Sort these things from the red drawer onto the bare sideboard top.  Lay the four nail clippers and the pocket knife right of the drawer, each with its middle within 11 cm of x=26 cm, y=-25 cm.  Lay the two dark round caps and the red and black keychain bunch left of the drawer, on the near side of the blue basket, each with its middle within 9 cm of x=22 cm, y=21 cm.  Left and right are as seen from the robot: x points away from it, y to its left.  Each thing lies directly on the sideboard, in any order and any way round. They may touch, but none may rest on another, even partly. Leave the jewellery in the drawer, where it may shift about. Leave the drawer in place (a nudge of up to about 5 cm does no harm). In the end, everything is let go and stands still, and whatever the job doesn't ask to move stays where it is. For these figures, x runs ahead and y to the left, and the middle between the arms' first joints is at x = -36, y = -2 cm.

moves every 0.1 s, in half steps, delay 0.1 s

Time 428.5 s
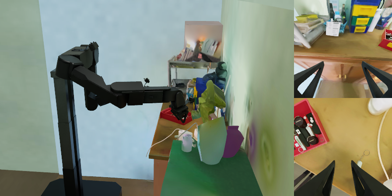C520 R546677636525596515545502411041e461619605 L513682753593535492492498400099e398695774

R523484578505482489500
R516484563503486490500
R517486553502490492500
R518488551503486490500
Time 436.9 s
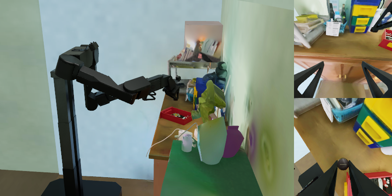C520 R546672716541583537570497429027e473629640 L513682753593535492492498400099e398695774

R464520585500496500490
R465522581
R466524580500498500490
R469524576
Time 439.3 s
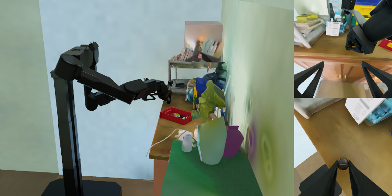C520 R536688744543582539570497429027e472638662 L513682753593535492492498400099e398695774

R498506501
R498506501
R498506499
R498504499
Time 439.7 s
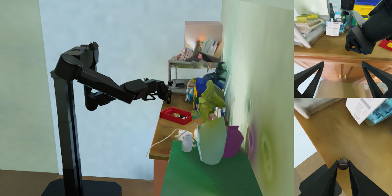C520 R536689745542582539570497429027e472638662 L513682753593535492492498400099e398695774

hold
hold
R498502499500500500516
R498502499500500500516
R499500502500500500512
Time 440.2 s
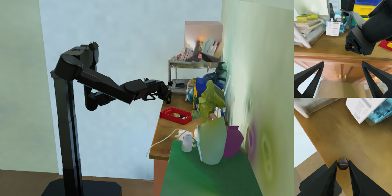C520 R536689744542582539570497429035e472638663 L513682753593535492492498400099e398695774

hold
hold
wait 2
R500456500499500502500
R501414496497500503500
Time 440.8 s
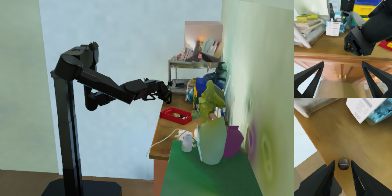C520 R536690744541583537570497428041e472637662 L513682753593535492492498400099e398695774

R509400478498496501500
R521402452496496499500
R525452418493500502500
R524480413494502505500
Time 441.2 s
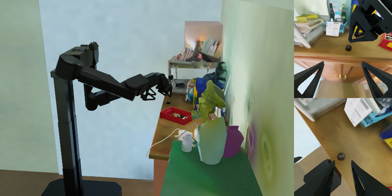C520 R535678741538586535571497430041e474632659 L513682753593535492492498400099e398695774

R517484422494500505500
R517476428495498503500
R518472426496498501500
R521474423495500503500
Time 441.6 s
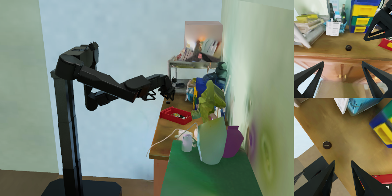C520 R538678726533590530572497430041e474630649 L513682753593535492492498400099e398695774

R520478420495500503500
R522476421493500502500
R522478419493502504500
R525478418493502502500
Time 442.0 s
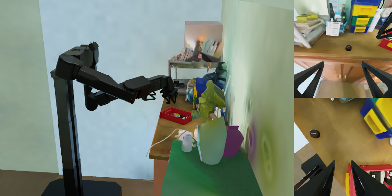C520 R539678712529592526573497432041e474628640 L513682753593535492492498400099e398695774

R525482411493504504500
R526486407493506504500
R526484407493504504500
R525484409493504504500
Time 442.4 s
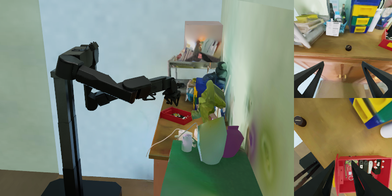C520 R542677698525594522574496433041e473625633 L513682753593535492492498400099e398695774

R527482410493504504500
R523484409493504504500
R522486413493506504500
R519486424493506504500
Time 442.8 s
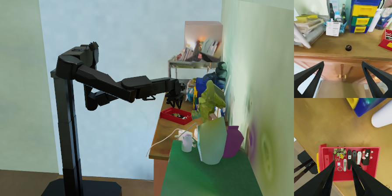C520 R544677682520596517575496434041e472621628 L513682753593535492492498400099e398695774

R519484437494504500500
R514484460
R513492464498504501500
R512498468e504476501
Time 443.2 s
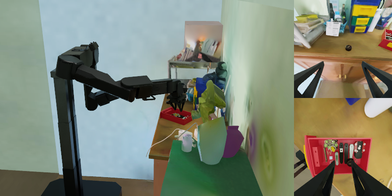C520 R546677674518597514575496434041e472619626 L513682753593535492492498400099e398695774

R514498469496504501500e504474501
R512492468492502500500
R512492474
R509494476496502499500
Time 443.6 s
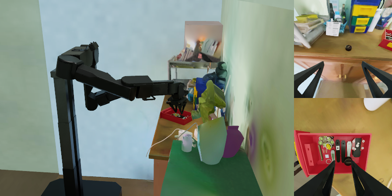C520 R546679671516598512575496434041e472617627 L513682753593535492492498400099e398695774

R509494476
R509496476496502501500
R510492482e503482503
R510488488
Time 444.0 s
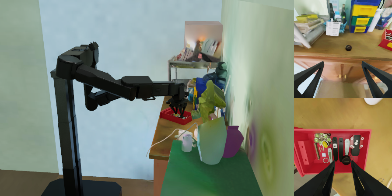C520 R546682667514598510575496434041e472617627 L513682753593535492492498400099e398695774

R509482498
R509480498
R509482498
R507484498
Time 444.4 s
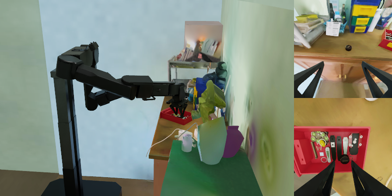C520 R547681666514599509575495434041e472616627 L513682753593535492492498400099e398695774

R504492499
hold
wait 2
R500514500
R500524500
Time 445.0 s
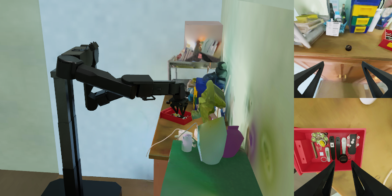C520 R548680666515598509574495433041e473615627 L513682753593535492492498400099e398695774

R496532499
R494532498
R490536497
R491538495
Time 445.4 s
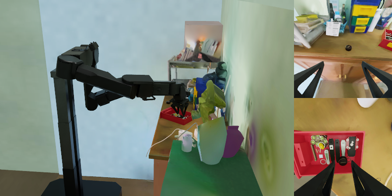C520 R549681667517598511574495433041e473616628 L513682753593535492492498400099e398695774

R491538495
R493536496
R490536497
R490532497
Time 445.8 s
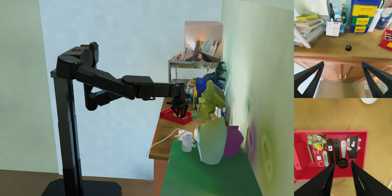C520 R549684667517598511574495433041e473617629 L513682753593535492492498400099e398695774

R491526495
R491522495
R491520495
R490520497
R490520497
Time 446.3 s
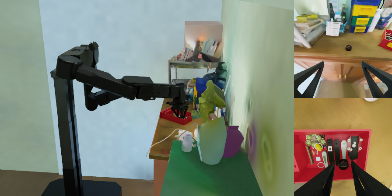C520 R549685667516598511574495433041e473618630 L513682753593535492492498400099e398695774

R492516498
R496508499
hold
hold
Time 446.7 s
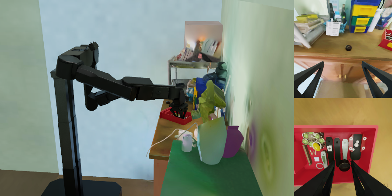C520 R548688666515598510574495433041e473619630 L513682753593535492492498400099e398695774

hold
R501500498500500500477
R503500497500500500477
R503500497500500500488
R503500497500502500492
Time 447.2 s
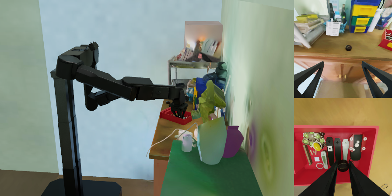C520 R548688667515598510575495434027e473619630 L513682753593535492492498400099e398695774

R503496497500502500492
R503492497500502500492
R504470499
R504448499
R506428508
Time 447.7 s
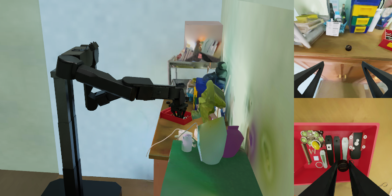C520 R547688666514599508574495433027e473618629 L513682753593535492492498400099e398695774

R514406508504498495490
R515426507504498495490
R509460505504500495490
R503484503
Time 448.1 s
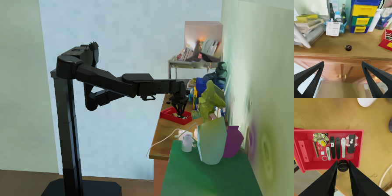C520 R548677666515599508574494433027e473614628 L513682753593535492492498400099e398695774

R501486502
R502486501
R502486501
R501490502
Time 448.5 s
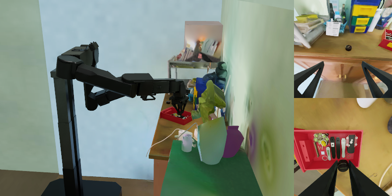C520 R548677667515599508574494434027e473614628 L513682753593535492492498400099e398695774

R501490502
R503490503
R502492501
R502494499
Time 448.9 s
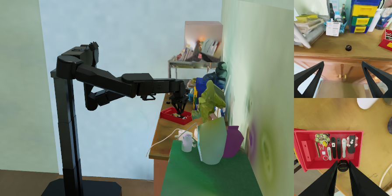C520 R548676667515598509575495434027e473614627 L513682753593535492492498400099e398695774

R502496499
hold
hold
hold
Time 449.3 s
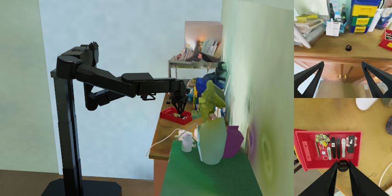C520 R548675667516598509574494433027e473613627 L513682753593535492492498400099e398695774

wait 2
R493500529502500499490
R489500559505502497490
R479504584505496497490
R474508593505494497490
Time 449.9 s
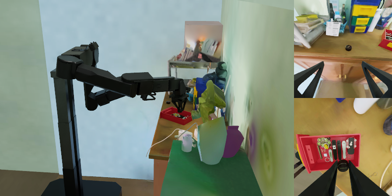C520 R549673670518598510571494430027e473613628 L513682753593535492492498400099e398695774

R471514598504494499490
R471520591504494499490
R472522588504494499490
R472520586502496499490
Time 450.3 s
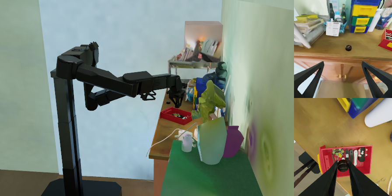C520 R546673686521597513571495429027e474615632 L513682753593535492492498400099e398695774

R472518586502496499490
R471516589505494497490e509510540
R472516588503496497490e508510542
R470518579501496498490
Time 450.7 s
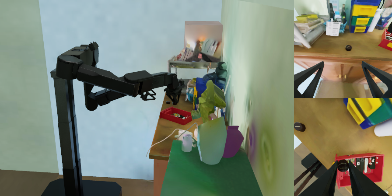C520 R543673700524596516569495428027e475616638 L513682753593535492492498400099e398695774

R472512588503496497490
R472518588502496499490
R470520585502496499490
R473522582503498497490
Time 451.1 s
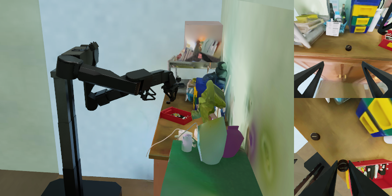C520 R540672715526595518569495427027e477617647 L513682753593535492492498400099e398695774

R475522578
R474522574502498499490
R478536566503500497490
R484552547
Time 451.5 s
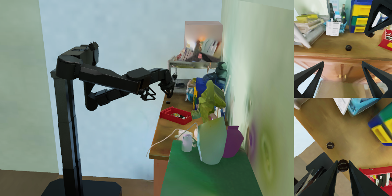C520 R536672730529593522569496428027e477619656 L513682753593535492492498400099e398695774

R487556530499502502490
R492552512
R495548503
R497550497498502499490
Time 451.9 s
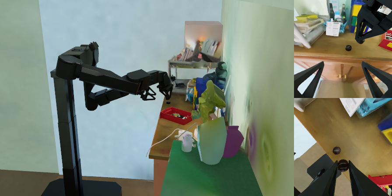C520 R535678735530593523568496427027e476622661 L513682753593535492492498400099e398695774

R494546500
R491540503
R493536502
R493536502
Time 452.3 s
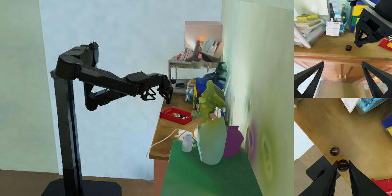C520 R536683735530592523567496426027e476625661 L513682753593535492492498400099e398695774

R493538502
R491536503
R493530502
R493524502
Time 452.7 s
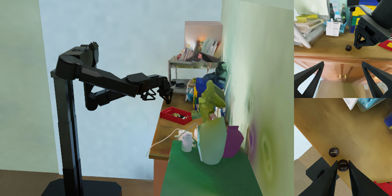C520 R536685735530592523567496426027e476626662 L513682753593535492492498400099e398695774

R493520502
R493520504
R493520504
R493520504
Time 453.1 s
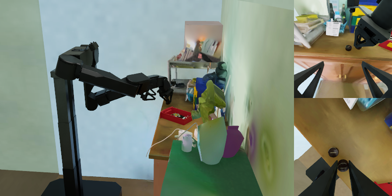C520 R536686735531592523567496426027e475626662 L513682753593535492492498400099e398695774

R493516504
R496508499
hold
hold
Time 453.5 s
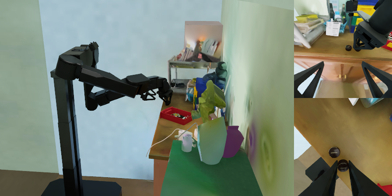C520 R535688735530593522567496426027e475627663 L513682753593535492492498400099e398695774

hold
R500502500501500498514
R500502500501500498512
R498502499500500500509
hold
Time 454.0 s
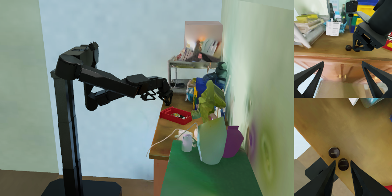C520 R535688735531593522567495426037e475628663 L513682753593535492492498400099e398695774

hold
hold
R499456498
R499412496499498502500
R509410471502494501500
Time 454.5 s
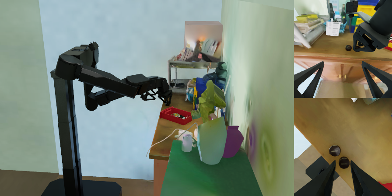C520 R533687735528594520567496426038e475627661 L513682753593535492492498400099e398695774

R523422444502494499500
R517464436
R516480434501500502500
R510480440
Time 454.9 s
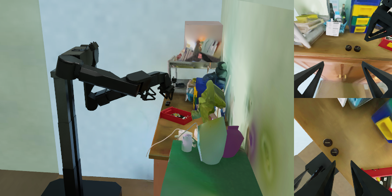C520 R535678725527594520569496428038e476622652 L513682753593535492492498400099e398695774

R512478433502496501500
R514480448
R516478446500500500500
R512476445502496501500
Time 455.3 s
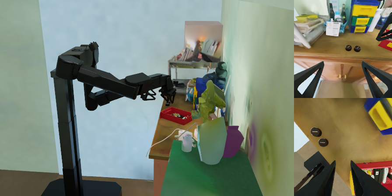C520 R536678713524595520571497430038e475622642 L513682753593535492492498400099e398695774

R514476431502496501500
R518478439
R517478444500502500500
R514476446501496502500
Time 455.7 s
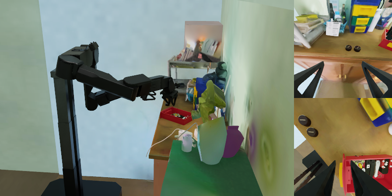C520 R537678701522596520573498432038e474621634 L513682753593535492492498400099e398695774

R517476428501498502500
R525478432
R525482430500506500500
R518482439500500500500
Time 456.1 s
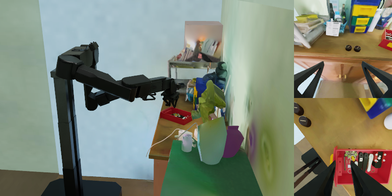C520 R538678691519596521576499435038e472619628 L513682753593535492492498400099e398695774

R520480439500502500500
R524482434500504500500
R521494452
R517502472
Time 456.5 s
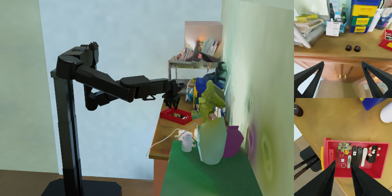C520 R539678682517596520578500437038e471618624 L513682753593535492492498400099e398695774

R511506483500502500500e503488503
R510508482e503490503
R512506481
R515498484
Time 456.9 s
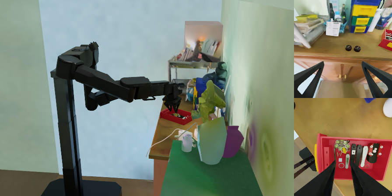C520 R539681680516597520578500438038e471618624 L513682753593535492492498400099e398695774

R512502487
R510506486500502500500
R510502486
R508500486
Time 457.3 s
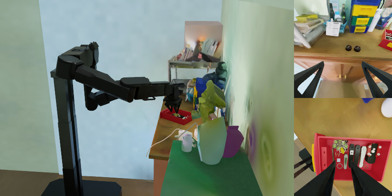C520 R540682679516596521578500438038e471618624 L513682753593535492492498400099e398695774

R507498490
R506498493
R506498495
R506498493
R506498493
R506498495
